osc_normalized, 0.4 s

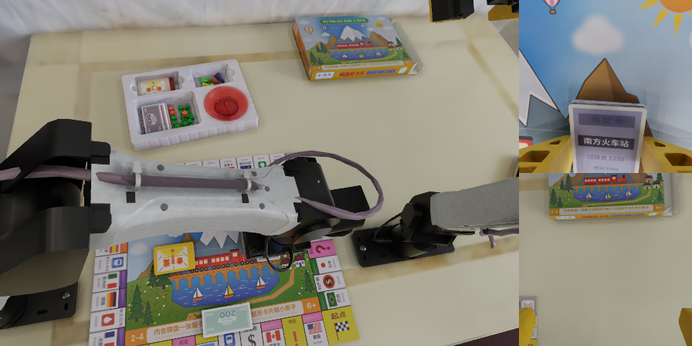R 277 -403 301, 46 -2 -89, -1 -100 2, 94. L 38 -81 17, 7 6 -100, 2 -100 -6, 42. Camera -78 6 558, 43 -16 -89, -16 -98 10

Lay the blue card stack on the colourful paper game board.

[0.000, 0.000, 0.000, 0.000, 0.000, 0.000, -1.00, 0.003, -0.011, 0.000, -0.013, -0.004, 0.001, -0.18]
